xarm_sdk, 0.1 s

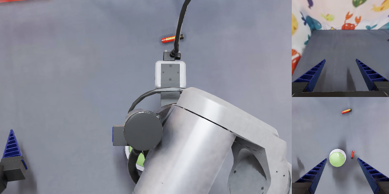R 363 -84 94, 25 -1 -97, -28 -96 -6, 103. L 433 218 98, 80 -12 -59, -15 -99 1, 103. Camera 309 -40 754, 17 -4 -98, -28 -96 -1
right.set_servo_cartesian([363.3, -83.8, 94.0, -176.4, -14.0, -17.2])
right.set_gripper_position(850)
left.set_servo_cartesian([433.4, 218.2, 98.5, 179.3, -53.8, -7.8])
left.set_gripper_position(850)

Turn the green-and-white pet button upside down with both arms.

right.set_servo_cartesian([357.4, -73.4, 87.2, -177.3, -8.5, -20.1])
